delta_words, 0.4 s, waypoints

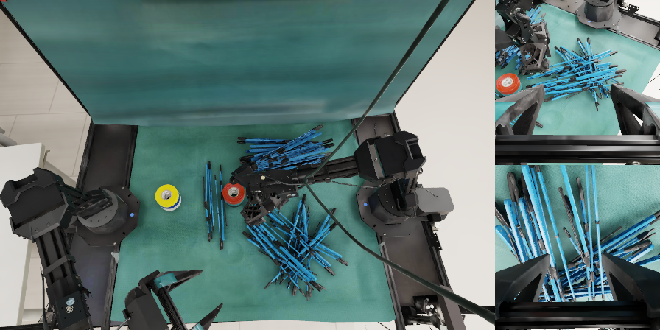R 75 874 256, 24 97 -7, 79 -15 59, 49. L -78 615 25, 74 43 51, 57 -1 -82, 70. Camera 980, 0 90 43, 100 0 0

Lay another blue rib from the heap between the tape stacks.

R right 20 up 12 near 5 ccw 4 tipright 1 open 1 L tipaway 0 open 1
